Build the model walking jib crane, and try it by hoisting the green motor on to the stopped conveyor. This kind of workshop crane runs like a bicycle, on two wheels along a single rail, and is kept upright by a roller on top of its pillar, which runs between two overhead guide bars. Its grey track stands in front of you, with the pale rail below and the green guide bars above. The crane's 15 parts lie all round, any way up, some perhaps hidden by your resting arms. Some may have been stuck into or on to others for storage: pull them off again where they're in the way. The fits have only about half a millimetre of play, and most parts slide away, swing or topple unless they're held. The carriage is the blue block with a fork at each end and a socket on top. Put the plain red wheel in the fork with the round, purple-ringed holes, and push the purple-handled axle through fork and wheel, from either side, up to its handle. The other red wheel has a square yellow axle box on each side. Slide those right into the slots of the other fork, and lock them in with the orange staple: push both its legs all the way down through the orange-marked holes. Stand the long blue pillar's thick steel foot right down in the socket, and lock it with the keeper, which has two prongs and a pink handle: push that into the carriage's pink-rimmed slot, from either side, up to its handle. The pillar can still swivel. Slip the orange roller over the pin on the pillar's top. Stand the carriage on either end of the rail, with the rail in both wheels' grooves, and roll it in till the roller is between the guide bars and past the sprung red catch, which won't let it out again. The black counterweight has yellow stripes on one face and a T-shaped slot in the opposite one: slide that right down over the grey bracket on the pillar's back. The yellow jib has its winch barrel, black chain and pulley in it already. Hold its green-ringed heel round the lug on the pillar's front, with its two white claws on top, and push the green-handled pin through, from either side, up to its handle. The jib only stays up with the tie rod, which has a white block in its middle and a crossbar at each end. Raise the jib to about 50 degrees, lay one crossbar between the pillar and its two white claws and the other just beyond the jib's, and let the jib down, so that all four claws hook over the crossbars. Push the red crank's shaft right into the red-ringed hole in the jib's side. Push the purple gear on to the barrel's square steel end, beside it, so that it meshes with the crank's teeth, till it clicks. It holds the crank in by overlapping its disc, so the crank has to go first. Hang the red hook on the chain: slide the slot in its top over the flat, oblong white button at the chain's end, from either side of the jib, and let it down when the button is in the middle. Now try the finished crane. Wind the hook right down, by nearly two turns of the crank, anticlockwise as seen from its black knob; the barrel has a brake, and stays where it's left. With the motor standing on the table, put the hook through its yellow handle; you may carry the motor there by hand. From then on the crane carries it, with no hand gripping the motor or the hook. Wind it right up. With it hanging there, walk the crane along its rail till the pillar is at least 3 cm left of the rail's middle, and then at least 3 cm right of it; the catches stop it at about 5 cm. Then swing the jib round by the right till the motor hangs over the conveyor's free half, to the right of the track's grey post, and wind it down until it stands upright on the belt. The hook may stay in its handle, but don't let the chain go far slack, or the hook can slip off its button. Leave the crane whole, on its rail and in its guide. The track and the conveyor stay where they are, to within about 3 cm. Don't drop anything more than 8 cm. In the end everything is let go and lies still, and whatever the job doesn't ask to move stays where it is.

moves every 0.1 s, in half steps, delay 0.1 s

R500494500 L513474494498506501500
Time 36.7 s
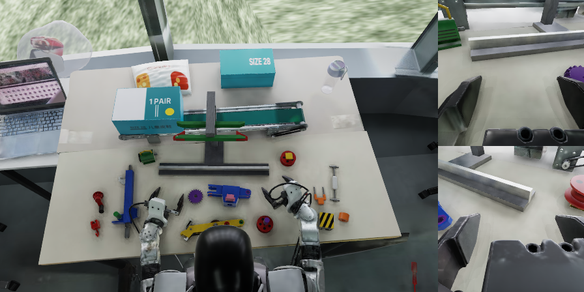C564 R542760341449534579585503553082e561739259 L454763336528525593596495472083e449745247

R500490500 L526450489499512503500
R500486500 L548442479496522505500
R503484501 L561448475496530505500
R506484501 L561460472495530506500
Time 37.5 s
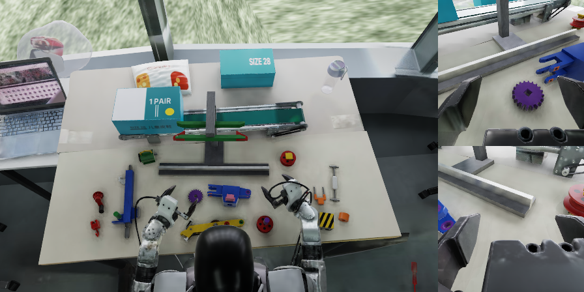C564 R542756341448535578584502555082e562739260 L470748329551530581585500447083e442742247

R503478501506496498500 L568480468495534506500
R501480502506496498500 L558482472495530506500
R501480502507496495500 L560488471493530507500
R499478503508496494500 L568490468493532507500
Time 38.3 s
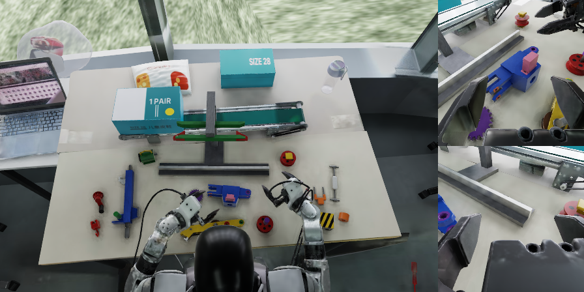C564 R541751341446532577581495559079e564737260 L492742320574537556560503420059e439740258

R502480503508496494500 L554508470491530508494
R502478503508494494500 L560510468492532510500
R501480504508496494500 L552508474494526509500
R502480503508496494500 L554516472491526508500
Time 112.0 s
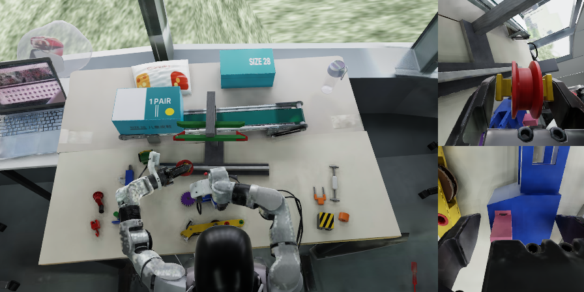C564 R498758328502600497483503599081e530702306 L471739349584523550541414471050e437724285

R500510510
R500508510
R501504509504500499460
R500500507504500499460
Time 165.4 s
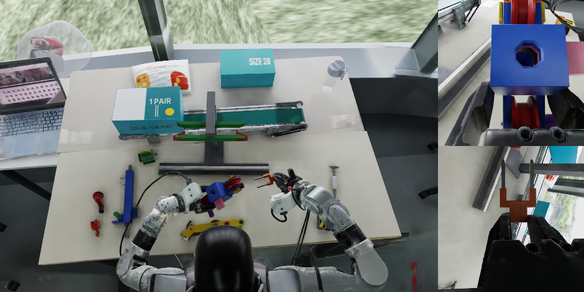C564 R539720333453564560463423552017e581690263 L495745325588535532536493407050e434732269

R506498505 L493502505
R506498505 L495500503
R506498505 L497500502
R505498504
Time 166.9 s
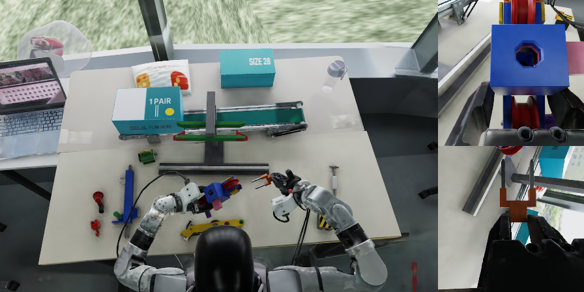C564 R534716331442558557454419536017e582692264 L493745324588538529534493406050e433731269

R465490471517458496490 L501500480501514504490
R466494468515458494490 L499500481501514504490
R466496468514458493490 L501500480501514504490
R468498468516460491490 L500500483502514506490
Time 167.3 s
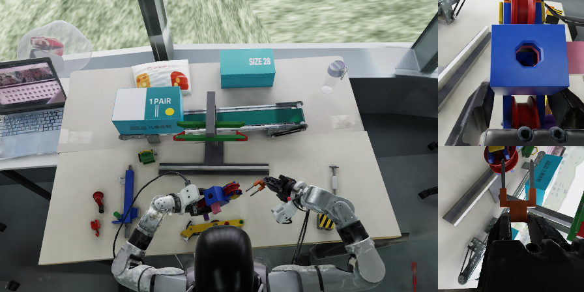C564 R529713327431554549446417516017e582694266 L493745321589540523527494404050e432730270

R468498468516460489490 L499500481502512506490
R468500471518462487490 L499500481502512506490
R467498474520462486490 L501500480501514504490
R468500476519464485490 L499502481501514504490
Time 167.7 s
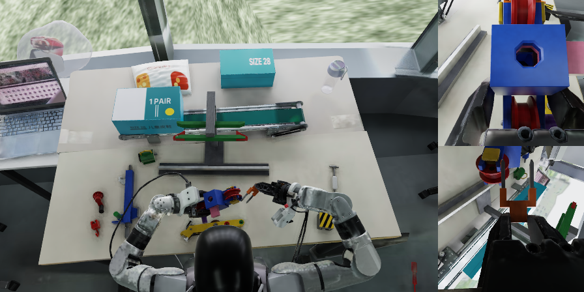C564 R522711322424552538440420491017e581697271 L493745318589542517521495402050e431728270

R470500477519464485490 L497502482502514506490
R470502474520466484490 L496504483502512506490
R471502476520466484490 L497502482500512507490
R468500476522466482490 L499502481501512504490
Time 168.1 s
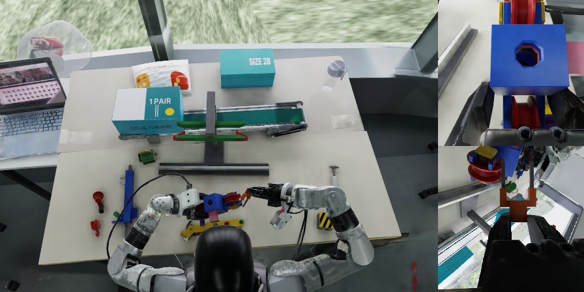C564 R517709319421554529438429467017e579699277 L492745315589545510514496401050e430727270

R467500474522464482490 L499502481499512506490
R470504474521466481490 L496504481499512506490
R470504474521466481490 L496504481500514507490
R470504474521466481490 L497504482500514507490
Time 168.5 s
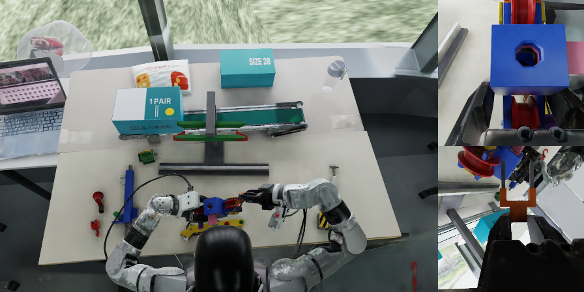C564 R510708315421558521442442444017e576698283 L492744312588547504507496400050e429725270

R472504473521466481490 L497502482502514506490
R475506474521466481490 L495504482499512506490
R475506474522466482490 L495504482499512506490
R476506475524468481490 L497504482499512506490
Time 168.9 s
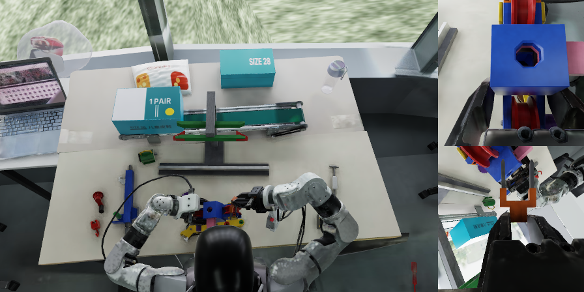C564 R504707310424564513452459422017e570696290 L491744309587550497498496400050e428724270

R476506475524468481490 L497504482500512507490
R477508474524468478490 L496504481500512507490
R480510475524468478490 L495504482500512507490
R484512477526470477490 L496504483499512506490
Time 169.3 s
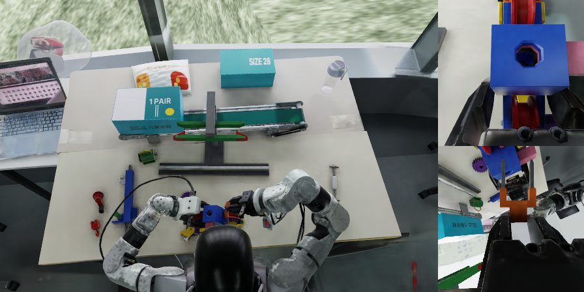C564 R500706305429569510465477409017e565693295 L491744306584553491491496400050e428723271

R486514480526472477490 L496504483499512506490
R492512488517480483490 L496504488498508504490
R500516493509488489490 L496504491499506503490
R502520496507492493490e503496498 L498504494
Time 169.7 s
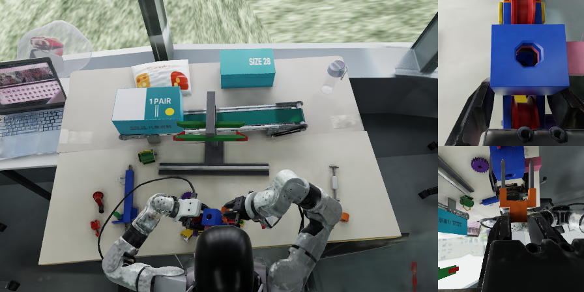C564 R498707303434574509476490403017e561691298 L490744304583554486486496401050e428722271

R501520494507492493490e505498497 L497504492501504504490
R501520494508494494490 L497504492499504506490
R500518493508492494490 L497504492498504504490
R500514493505494497490 L497506495
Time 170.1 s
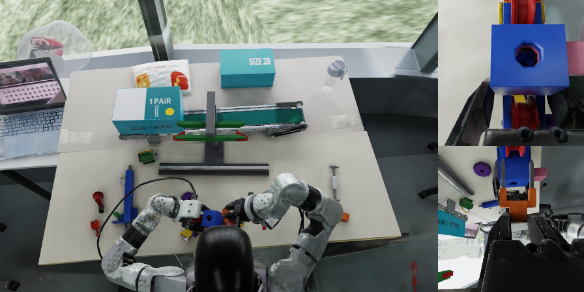C564 R498711302436576510479495402017e562691298 L490744303582555484483497401050e427722271

R498506497 L496506498
L496506498
L497506499
L497506499
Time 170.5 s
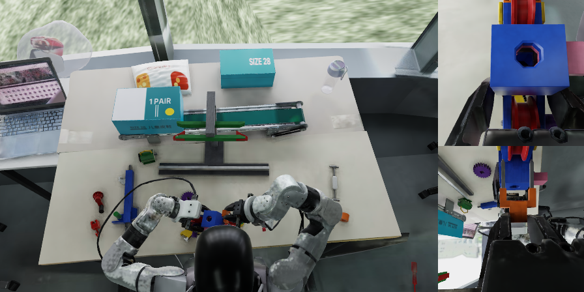C564 R498712302436576510481497402017e562692298 L490744302582555484482497402050e427722271

L497506499
L497506499
L497506499
L497506499
L497506499
L497504499
hold
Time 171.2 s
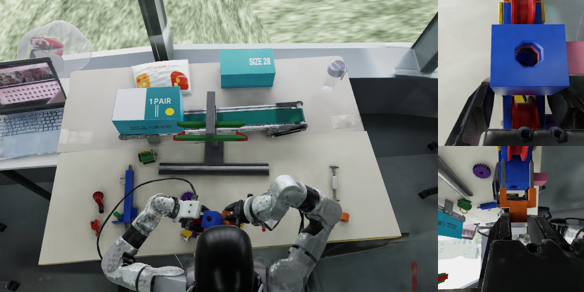C564 R498712302436577510481497402017e562692298 L490744302582555483483496402050e427722271

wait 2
R502504499
R503510498
R505514497
R504512499
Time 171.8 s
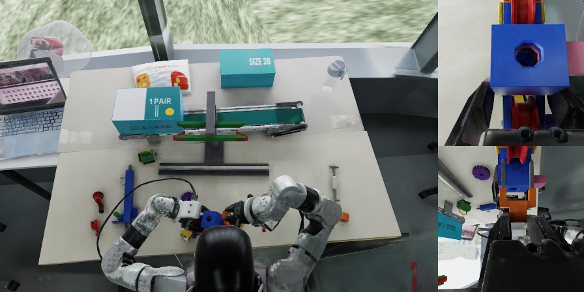C564 R499713301437577509481497402017e562692298 L490745302582556483483496402050e427722271

R504512499
R504512499e513506491
R503508501e512500492
hold
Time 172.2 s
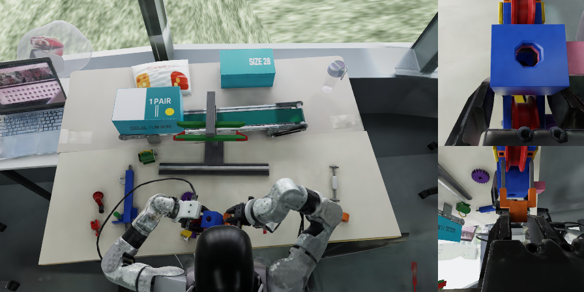C564 R499715301437577510481498402017e563694297 L490745302581556483483496402050e427722271

hold
hold
hold
hold
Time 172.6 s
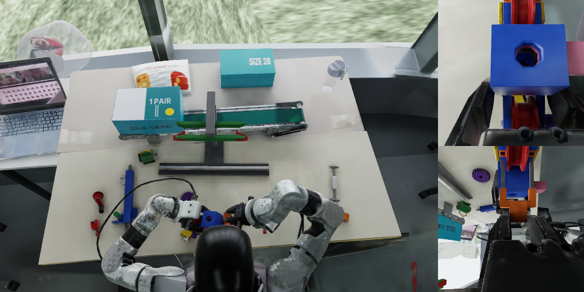C564 R499716301436576510482498402017e564694297 L490745302581556483483496402050e427722271

R502504499
R502506499
R502508499
R503506501
R503504501
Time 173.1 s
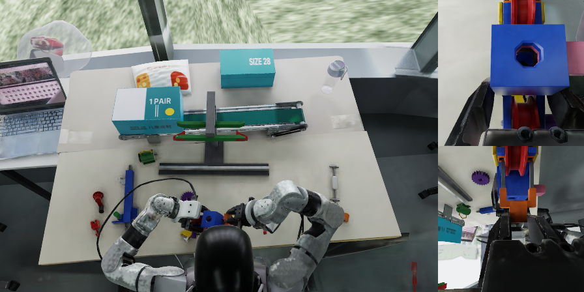C564 R500717301437577509481497402017e564694296 L490745302581556483483496402050e427722271

R501504502e510494490
R503508501e514496488
R503514501
R502512499
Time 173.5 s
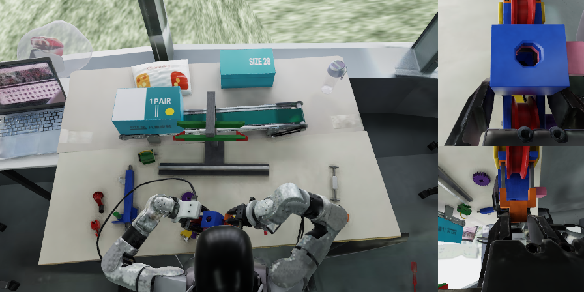C564 R500719301437577510481497402017e566695295 L490745302581556483483496402050e427722271

R503508498
R503508498
R502506499
R503508501e513494486
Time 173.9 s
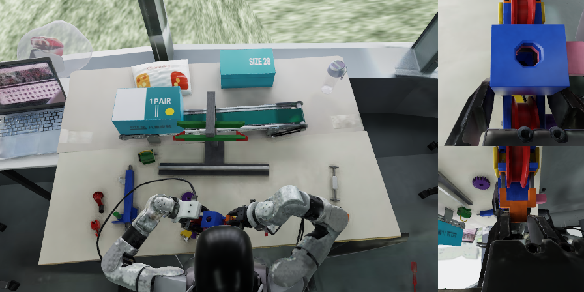C564 R501721301437577510481497402017e567696294 L490745302581556483483495402050e427722271

R504510499e516492484
R503510501
R503512498
R503514498
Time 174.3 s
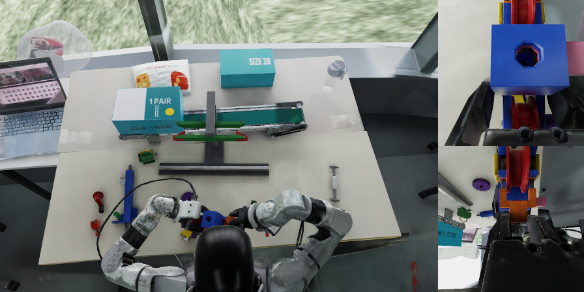C564 R501722300436577510481497402017e569696293 L490745302582555483483496402050e427722271

R502510499
R503508501e509498489
R503510501e511496488
R503510501
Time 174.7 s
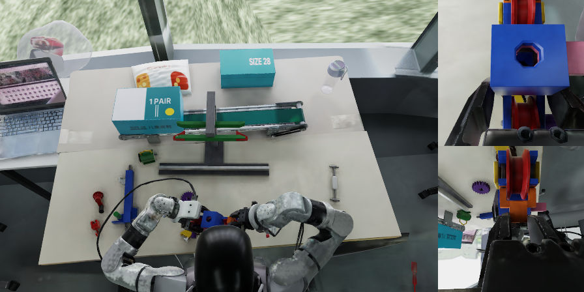C564 R502724300436576510481497402017e569697292 L490745302581555483483496402050e427722271

R500506500
hold
hold
hold
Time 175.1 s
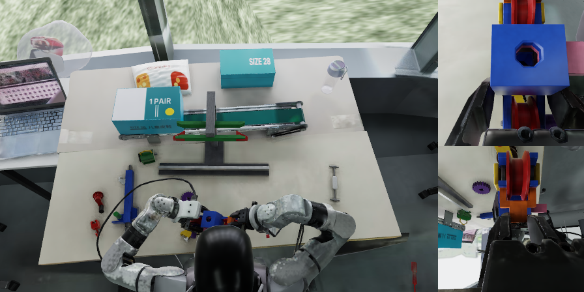C564 R502725300436576510481497402017e570696291 L490745302581556483483495402050e427722271

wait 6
R502502499500500500516
R502500499500500500516
R500500500500500500512
hold
R497496499
